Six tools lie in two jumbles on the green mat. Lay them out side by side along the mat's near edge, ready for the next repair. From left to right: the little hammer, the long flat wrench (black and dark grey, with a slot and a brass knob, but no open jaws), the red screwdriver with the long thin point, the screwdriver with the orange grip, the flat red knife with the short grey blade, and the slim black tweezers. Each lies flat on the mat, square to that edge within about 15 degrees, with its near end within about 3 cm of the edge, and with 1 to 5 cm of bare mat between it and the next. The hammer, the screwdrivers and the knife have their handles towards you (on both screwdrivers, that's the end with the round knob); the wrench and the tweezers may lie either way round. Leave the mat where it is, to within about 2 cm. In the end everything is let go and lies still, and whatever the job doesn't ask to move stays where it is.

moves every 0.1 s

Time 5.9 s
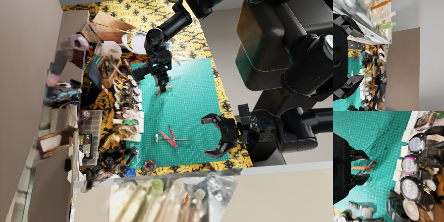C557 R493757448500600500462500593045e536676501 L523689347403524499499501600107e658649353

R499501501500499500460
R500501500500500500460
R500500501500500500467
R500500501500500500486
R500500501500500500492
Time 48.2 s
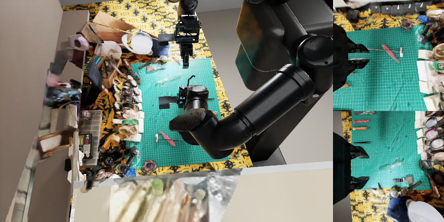C557 R523734469500600500494500600060e541632538 L520749387495598479499521598020e529649327

L481499485507502499500e499481485
L483501489511504497500e500481485
L478500483509503498500
L485500488505501499500
L490503492503500499500
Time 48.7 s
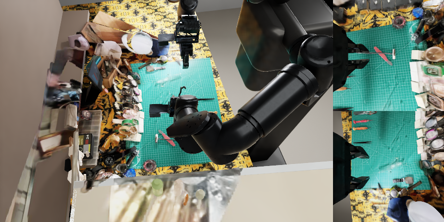C557 R523734469500600500494500600060e541632538 L514750383497600493505507600020e529642321

L493506494503500498500
L493506493
L494506493502500499500
L495506495
L494505494502500499500
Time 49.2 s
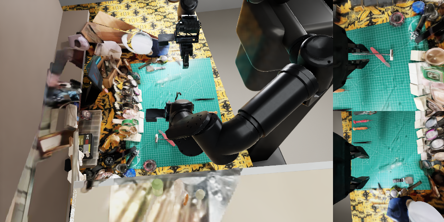C557 R523734469500600500494500600060e541632538 L511753381500600498506502600020e530642321

L494505495
L495504495501500499500
L497502497
hold
hold
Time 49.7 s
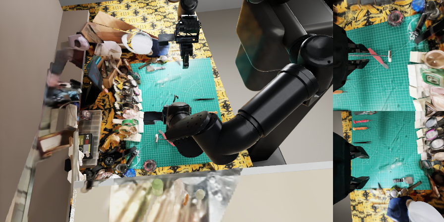C557 R523734469500600500494500600060e541632538 L510754380501600500507500600020e529642321

hold
L489499500500500500534
L478498501500501500534
L470495502500501501524
L468494502500501501507
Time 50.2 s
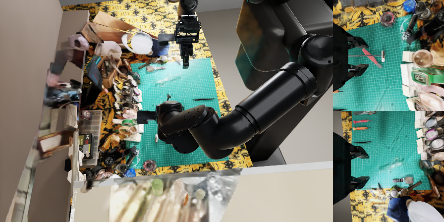C557 R523734469500600500494500600060e541632538 L502753380502600500508500600053e527641325

L468495502
L468495502
L474504502500501501500
L478513501
L489518500
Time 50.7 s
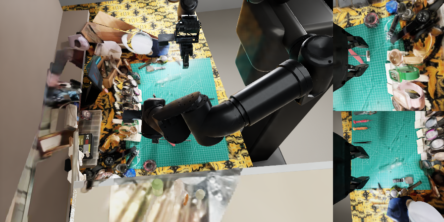C557 R523734469500600500494500600060e541632538 L489755381500600500509500600054e523641333

L498519499
L503513500e505514502
L503506500e505511499
L502502501501499500460
L500501498500499500460
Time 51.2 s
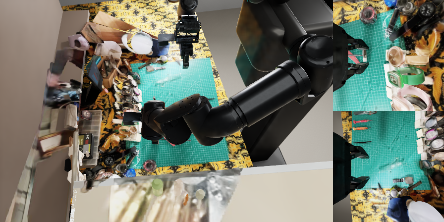C557 R523734469500600500494500600060e541632538 L489759382501600500510500599044e524645336

L500501498500500500460
L500501499500500500463
L500501499500500500463
L500501499500500500463
L500493499
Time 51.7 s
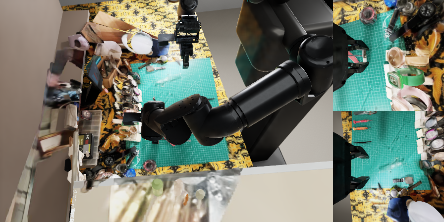C557 R523734469500600500494500600060e541632538 L489759381501600500510500599038e524645335

L500484499
L499474499
L498468499
L497479499
L497491500
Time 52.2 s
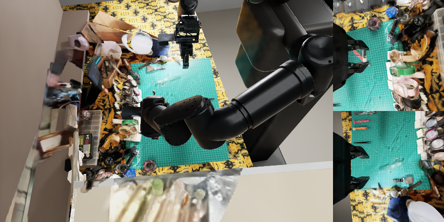C557 R523734469500600500494500600060e541632538 L489749381501600500510500599038e524639330

hold
hold
hold
hold
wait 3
L510500498500499500490
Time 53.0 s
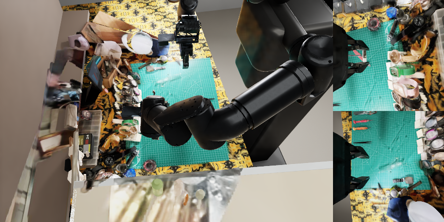C557 R523734469500600500494500600060e541632538 L490748381500600500510500600038e524639329

L521500497500498500490
L530500496500498499490
L533500497500498499490
L534500496500498500490
L534500496500498499490
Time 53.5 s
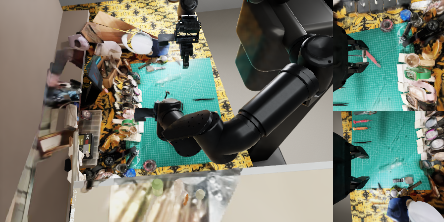C557 R523734469500600500494500600060e541632538 L501747379500600500505500600038e529640321

L535501496500498499490
L533501497500498499490
L535503496501498499490
L533505496
L523504497
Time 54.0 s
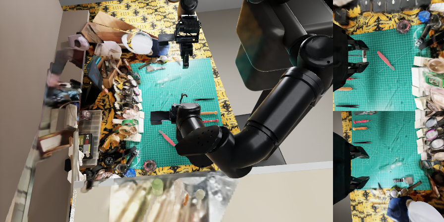C557 R523734469500600500494500600060e541632538 L517748377500600500502500600038e536642312

L519508499500499499490
L516511498
L520512497500499499490
L513507498
L507508500
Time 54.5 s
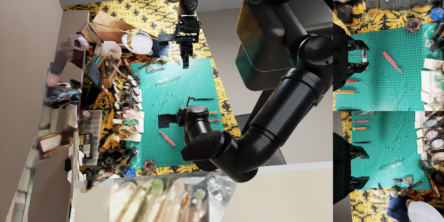C557 R523734469500600500494500600060e541632538 L523752376500600500500500600038e539645311

L503510500
L503511500
L503510501
L503509501
L503509501
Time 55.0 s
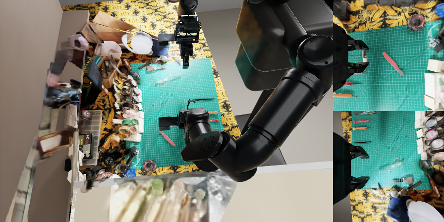C557 R523734469500600500494500600060e541632538 L524756376500600500499500600038e539647312

L503509501
L502507501
L502504501
L502502501
L502501502
L502501502
L502501501
L502501501
L502501501
L502501501
L502501501
L501501501
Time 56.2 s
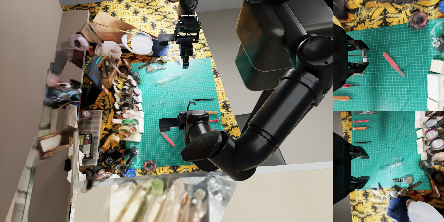C557 R523734469500600500494500600060e541632538 L524758376500600500499500600038e539648312

hold
hold
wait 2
L500504500
L500507500
L501505499499500500514
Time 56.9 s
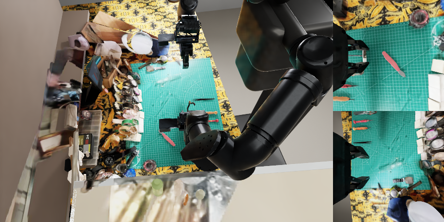C557 R523734469500600500494500600060e541632538 L524759376500600500500500600038e539648313

L501502500499500500514
L501502500500499500512
hold
hold
hold
hold
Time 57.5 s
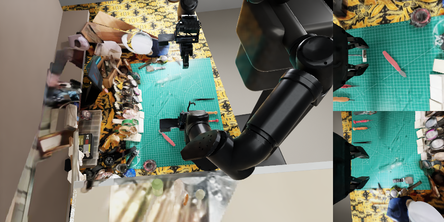C557 R523734469500600500494500600060e541632538 L525760377500600500500500600051e539649313

L497486499500502500483
L495473500500505500483
L486472502500512500488
L480479503500517501500
L475487504500519501500
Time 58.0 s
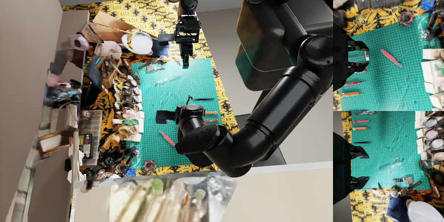C557 R523734469500600500494500600060e541632538 L521750377502600501518499598034e535642314

L476492503499520501500
L476497502499520501500
L478499503500520501500
L478500502499519501500
L478501502499519501500
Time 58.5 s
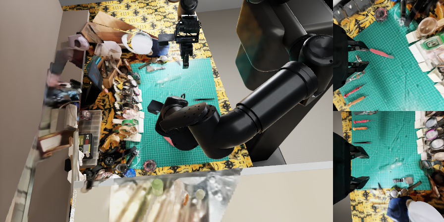C557 R523734469500600500494500600060e541632538 L511750379501600501551499586034e526636324

L478504503499519501500
L481505502499518501500
L487504501499512501500
L492505500499507500500
L495507500499505500500
